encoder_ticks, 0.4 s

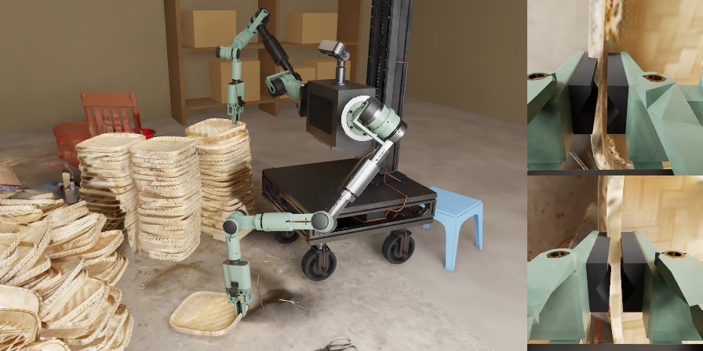R joints 81 35 -68 -121 128 78 -71, 252 -499 558, 0 -12 -99, 85 52 -6, 6. L joints 49 92 -60 -50 -24 87 -88, 490 328 58, -6 10 -99, 77 -63 -11, 6. Camera 895 1678 1094, -32 -88 -34, -94 34 0
2971,2447,1274,675,3503,2938,1245,6,2606,3092,1370,1475,1771,3043,1042,6

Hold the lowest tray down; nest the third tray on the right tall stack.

2946,2444,1270,665,3486,2916,1252,0,2606,3092,1370,1475,1771,3043,1042,0
